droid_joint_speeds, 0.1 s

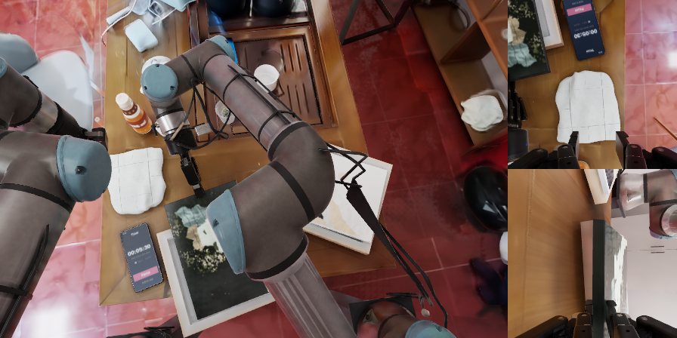R joints 117 -27 44 -40 -77 -82, 404 119 57, -90 -22 -38, -37 -5 93, 18. L joints 75 -93 108 -105 -90 -14, 473 318 233, 0 0 -100, 0 100 0, 43. Camera 201 0 851, 30 -4 -95, -13 -99 0

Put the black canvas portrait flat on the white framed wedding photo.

[0.00, 0.01, 0.01, -0.02, 0.00, 0.00, 1.00, 0.00, 0.00, 0.00, 0.00, 0.00, 0.00, 0.50]
